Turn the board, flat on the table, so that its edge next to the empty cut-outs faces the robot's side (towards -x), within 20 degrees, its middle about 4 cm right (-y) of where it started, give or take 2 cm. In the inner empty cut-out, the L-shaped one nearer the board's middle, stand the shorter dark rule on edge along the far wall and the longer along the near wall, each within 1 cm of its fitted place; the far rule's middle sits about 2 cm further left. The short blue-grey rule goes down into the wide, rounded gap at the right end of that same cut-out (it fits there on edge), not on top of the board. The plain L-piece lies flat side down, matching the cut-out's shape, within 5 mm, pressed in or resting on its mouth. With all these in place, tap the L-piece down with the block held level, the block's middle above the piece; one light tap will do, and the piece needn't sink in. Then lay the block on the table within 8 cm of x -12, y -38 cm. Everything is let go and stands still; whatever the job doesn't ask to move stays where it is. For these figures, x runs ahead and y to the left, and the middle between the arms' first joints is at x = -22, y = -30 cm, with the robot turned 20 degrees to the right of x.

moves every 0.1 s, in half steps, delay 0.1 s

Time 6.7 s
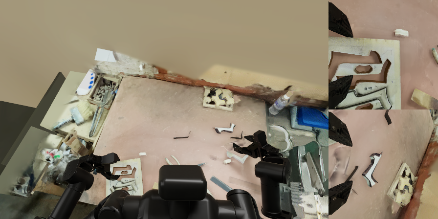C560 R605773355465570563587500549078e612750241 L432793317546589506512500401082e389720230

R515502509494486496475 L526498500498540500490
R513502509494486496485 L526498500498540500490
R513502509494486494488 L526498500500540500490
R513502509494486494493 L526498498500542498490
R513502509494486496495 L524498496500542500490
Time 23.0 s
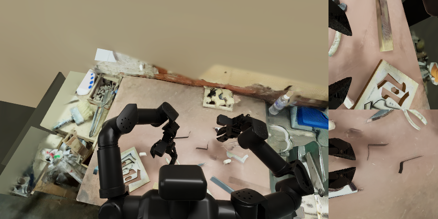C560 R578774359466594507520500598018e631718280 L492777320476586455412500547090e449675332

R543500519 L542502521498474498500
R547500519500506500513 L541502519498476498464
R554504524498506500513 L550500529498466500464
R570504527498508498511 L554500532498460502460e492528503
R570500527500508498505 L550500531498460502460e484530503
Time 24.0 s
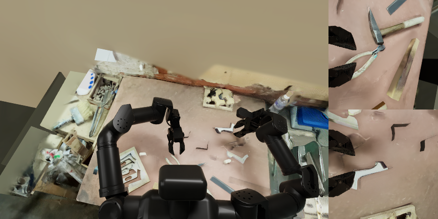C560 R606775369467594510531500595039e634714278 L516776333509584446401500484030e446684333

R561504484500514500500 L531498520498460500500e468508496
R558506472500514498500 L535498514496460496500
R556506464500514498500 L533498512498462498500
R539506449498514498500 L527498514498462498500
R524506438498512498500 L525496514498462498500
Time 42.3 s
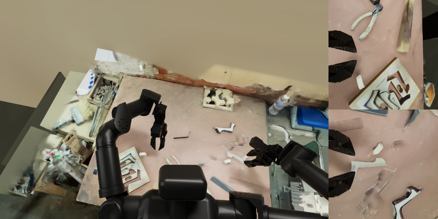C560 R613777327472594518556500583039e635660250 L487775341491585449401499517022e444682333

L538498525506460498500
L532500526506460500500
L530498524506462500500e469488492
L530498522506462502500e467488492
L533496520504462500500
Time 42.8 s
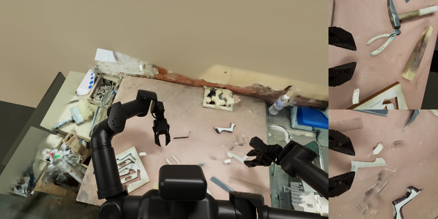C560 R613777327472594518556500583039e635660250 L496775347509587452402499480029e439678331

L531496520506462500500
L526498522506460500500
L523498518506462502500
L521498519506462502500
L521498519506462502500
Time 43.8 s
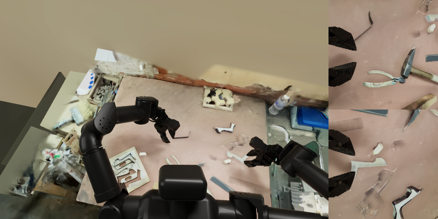C560 R613777327472594518556500583039e635660250 L508775355532591474439498420029e433667326

L519496517506462504500
L517496515506464504500
L517496515506464504500
L515498515504462504500
L515496513504466506500
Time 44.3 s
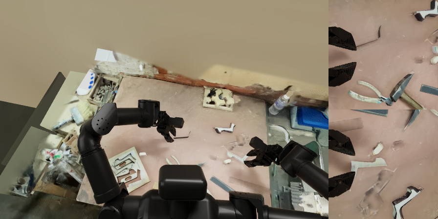C560 R613777327472594518556500583039e635660250 L511775358537592488472498404029e433663325

L513498513504470506500
L513496513504480504500e504502502
L509498513504480502500e502506504
L513498513504472502500
L507500512504478504500
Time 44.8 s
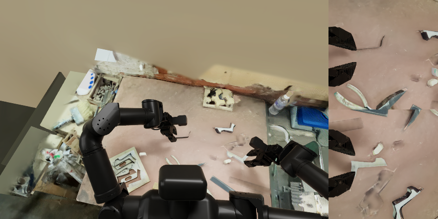C560 R613777327472594518556500583039e635660250 L514775360536593496494498400029e435662325

L509498509504488502500
L505500510504488502500
L503500510504492502500
L501498508
L499498510
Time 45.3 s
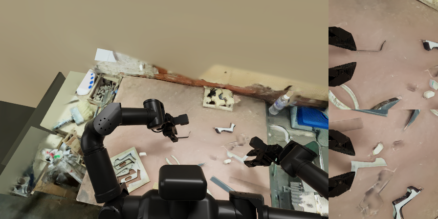C560 R613777327472594518556500583039e635660250 L515775360534594502509499400029e437662326

L501500510
L501500510
L499500508
L498498506
L500498504
hold
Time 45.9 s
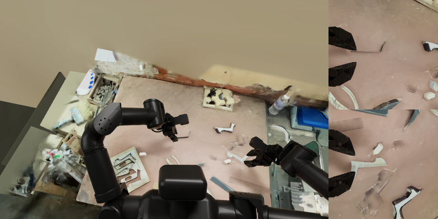C560 R613777327472594518556500583039e635660250 L515775361534594503509500400029e438662326

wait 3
L510506503
L519512507
L537526511498502500500
L551536514
L551540512
L541538509e527552520
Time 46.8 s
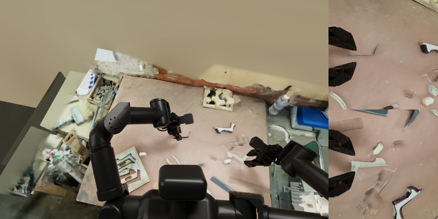C560 R613777327472594518556500583039e635660250 L523780365534594503508501400029e444666329

L524534504e509552517
L518532499
L508524499
L506518500
L502510500500502500471
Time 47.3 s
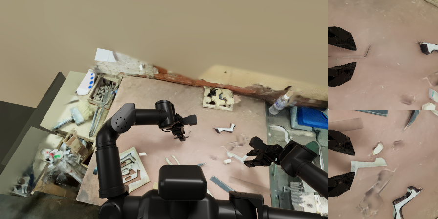C560 R613777327472594518556500583039e635660250 L528786366534594503508500400029e448674332

L500506498500502500471e492514503
L500502498498500500478e492512503
L502502496
hold
hold
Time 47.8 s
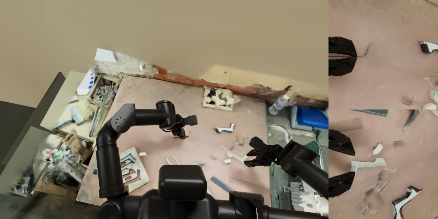C560 R613777327472594518556500583039e635660250 L528787366534594503507500400002e448676332

hold
L500488498
L500476498
L500450502
L500432502
L502438504e481482493
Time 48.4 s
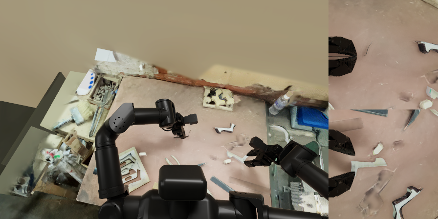C560 R613777327472594518556500583039e635660250 L528783365533594501508499400002e447674332

L502456504e482494497
L504480498
L502494498
hold
hold
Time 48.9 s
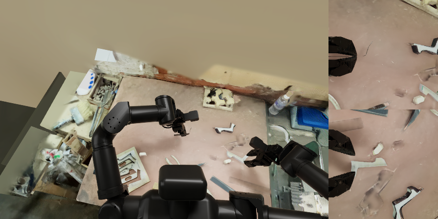C560 R613777327472594518556500583039e635660250 L528775366534594502507500400002e444671330

L487498493502506500498
L475498484502512500498
L456498471500520498498
L443498462500526498498
L448498468500522500498
L449498465500522500498
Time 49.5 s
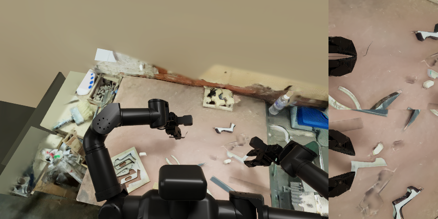C560 R613777327472594518556500583039e635660250 L519774360535594497492500400002e435669328

L443496462502526498498
L439498462500526498498
L441498462500526500498
L441500460500526500498
L443500462500524498498e440508470
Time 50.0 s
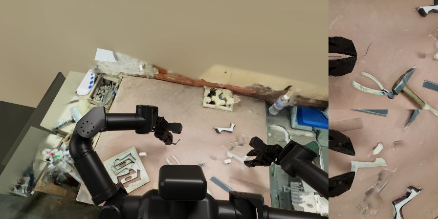C560 R613777327472594518556500583039e635660250 L505774350534593489469500405002e421668322

L441498462500526498498e437512466
L441498458500528498498
L447498464500524498498
L447498464500526498498
L443498462500530498498
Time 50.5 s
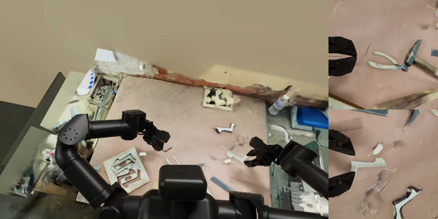C560 R613777327472594518556500583039e635660250 L491774340532593481447501415002e407670314

L454500469500522500498
L454500471500526498498
L445498464500536498498
L460500477498520500498
L465498480500520498498
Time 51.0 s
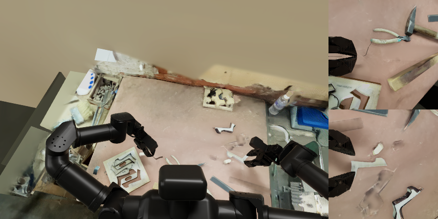C560 R613777327472594518556500583039e635660250 L478774331526593473426501432002e398672306

L454498473500534498498
L446500470498538498498
L450500473500538498498
L454500475500536498498
L458500475498536500498
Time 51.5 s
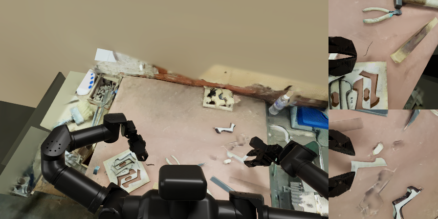C560 R613777327472594518556500583039e635660250 L467773324518592465409502459002e394675303

L460502477498538500498
L462502477498540498498e500512504
L464502478498540498499e503512508
L469500482500538498499
L471500484500538500499
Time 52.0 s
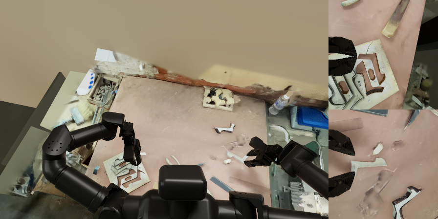C560 R613777327472594518556500583039e635660250 L457773317506591459400503493002e395677303

L473500484498540500499
L473500484498540500499
L473502486498540500499
L477500488498540500499
L479500487498540500499
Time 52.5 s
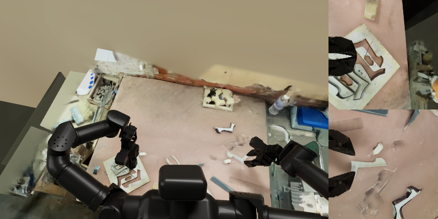C560 R613777327472594518556500583039e635660250 L450773313492591459403503525002e397677307

L479500487500540500498
L479500487500540500498
L483500487498540500498
L483500489498540502498
L485500489498540502498
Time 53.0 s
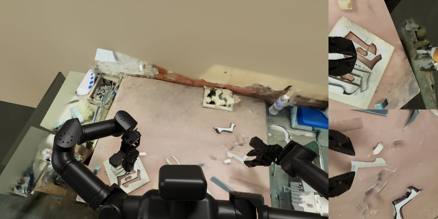C560 R613777327472594518556500583039e635660250 L444773310478590463418503557002e401677311

L485500487498542500498
L485500489498540500498
L489500491498534500498
L493500492498526500498
L493500492498524500498
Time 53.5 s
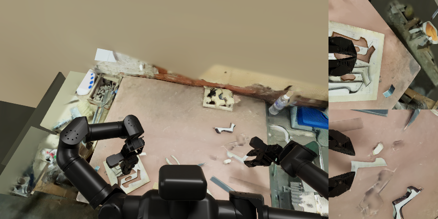C560 R613777327472594518556500583039e635660250 L440773307465589472443504582002e405678315

L492500495498526502498
L492500495500524502498
L494500496500520500498
L496500496498516500498
L500500498500510500498e510492505
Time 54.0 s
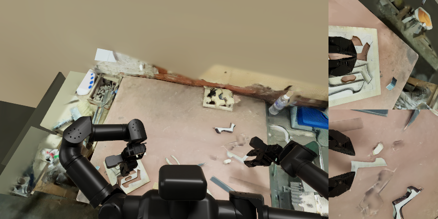C560 R613777327472594518556500583039e635660250 L438773306460589478460504591002e407679317

Le506490504
hold
hold
hold
L500518500
L500536500
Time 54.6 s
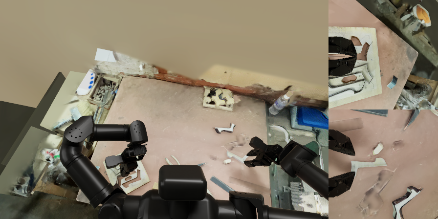C560 R613777327472594518556500583039e635660250 L438773306459589479462504593002e408678318

L502532496
L502522496
L502516500
L502516500
L500516500
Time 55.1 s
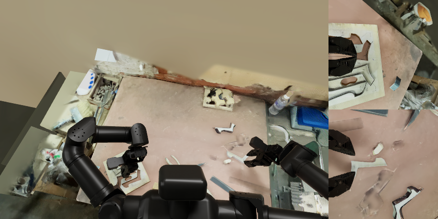C560 R613777327472594518556500583039e635660250 L438780306459589480463504593002e409683319

L500516498e506498504
L508510497e513490507
L512502501
L508504499504500496498
L502506498505500492498
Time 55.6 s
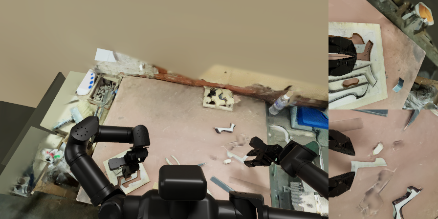C560 R613777327472594518556500583039e635660250 L439782306459589480463504593002e410683320

L500504498505502492498
L500502500504504494498e493490492
L500506500505504492498e485490485
L498506500509502489498
L500508496505498492498
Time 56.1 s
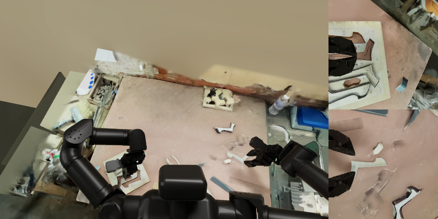C560 R613777327472594518556500583039e635660250 L439784306465593486465501594002e406683317

L502510494
L502508496
L502504494500498500498e506486504
L504502494e508480503
L500500498
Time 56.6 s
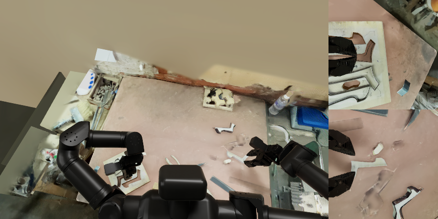C560 R613777327472594518556500583039e635660250 L439786305468594487464501593002e403684314

L500502498
hold
hold
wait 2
L500502500500498500514
L500500500500498500508
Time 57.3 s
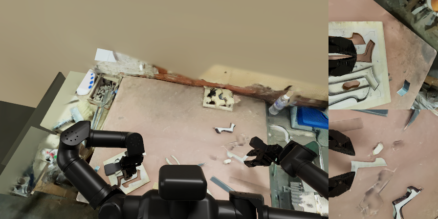C560 R613777327472594518556500583039e635660250 L439786305468594487464500593003e404682315

L500500500500498500506
hold
hold
hold
L500494502
L500488502
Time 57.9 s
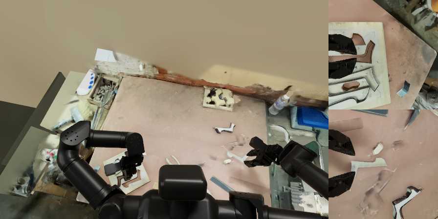C560 R613777327472594518556500583039e635660250 L439786304468594487463500593009e403682314

L496468502
L492450503500498500500
L475450510504490496500e469458458
L459460517506484494500e447472436
L443478522505476492500
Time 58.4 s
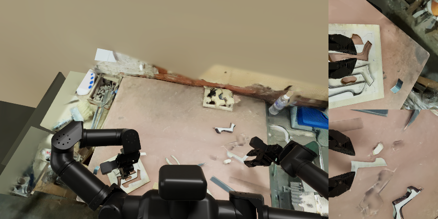C560 R613777327472594518556500583039e635660250 L436777306470594486458500591009e399677309

L436494525507472489500
L455500517505478492500
L459500517505476490533
L445502522507470487533e465498424
L437502522511466489526
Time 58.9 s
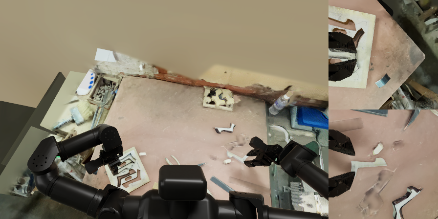C560 R613777327472594518556500583039e635660250 L422777310481597485440501580024e386681291

L442496526513466489510
L448498524511466489500
L448498526513464489500
L469496518510478493500
L469496518512476493500e499466456
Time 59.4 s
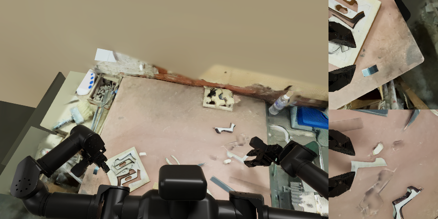C560 R613777327472594518556500583039e635660250 L409778315492599489421500561041e380682273

L467498518512474493500e505432460
L461494511508478497500
L470498504506484498500
L476500506506486498500e511458485
L480498503504488498500e511460489
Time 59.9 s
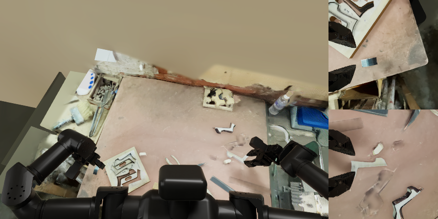C560 R613777327472594518556500583039e635660250 L402778319498600496411500545041e381673266

L482500499502490500500
L486502499502490500500
L492500499502494500500
L490498501502494500500
L490498503502492498500
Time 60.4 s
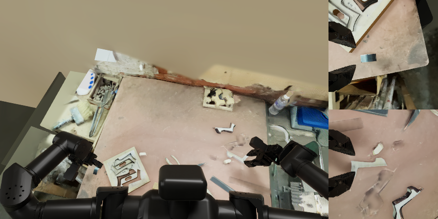C560 R613777327472594518556500583039e635660250 L398779319499600499408500538041e382667263

L490498503502492498500
L494498500
hold
hold
hold
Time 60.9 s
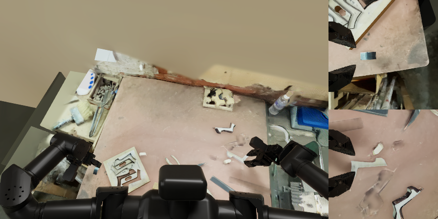C560 R613777327472594518556500583039e635660250 L397779320500600500406500535041e382667262

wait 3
L500510494500498500500
L497522488500494500500
L494538478500492500500
L494548472500492500500
L494544476
L497536486
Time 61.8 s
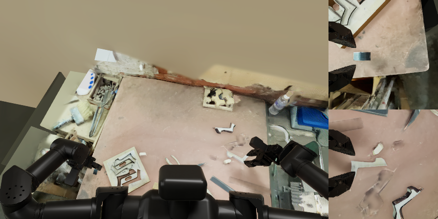C560 R613777327472594518556500583039e635660250 L396786316500600501404500529041e382667262

L502526494
L502520494
L498510498498500500460
L500506498498500500460
L500504500500500500467
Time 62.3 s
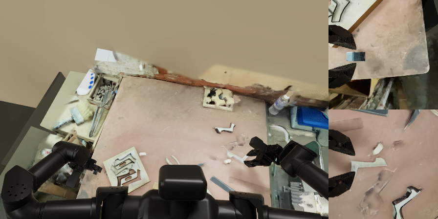C560 R613777327472594518556500583039e635660250 L395790315500600500404500529033e381670262

L500502500500500500478
L502502500500500500478
L502502500500500500478
L500490500
L500478500
L500452500
L500434500
L498442504
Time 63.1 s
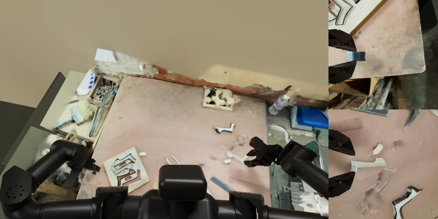C560 R613777327472594518556500583039e635660250 L395786315501600499404501529022e382667261

L498458504e514466493
L502478502e510478497
L500492498
hold
hold
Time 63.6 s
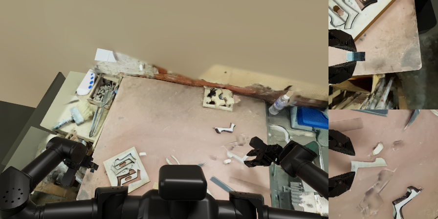C560 R613777327472594518556500583039e635660250 L395778315500600500404500529022e384661259

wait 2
L506498498500494500490
L514498493500490500490
L525500486500478502490
L535502480500470500490
L536502475500466500490
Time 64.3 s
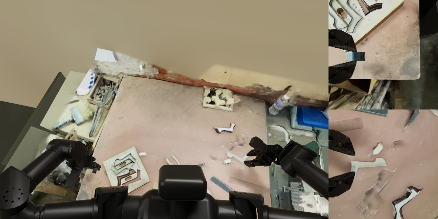C560 R613777327472594518556500583039e635660250 L400777314500600501401500517023e385659259

L534502476500462500490
L536504475498462500490
L534504476498462502490
L532502476500464502490
L529502478500470500490
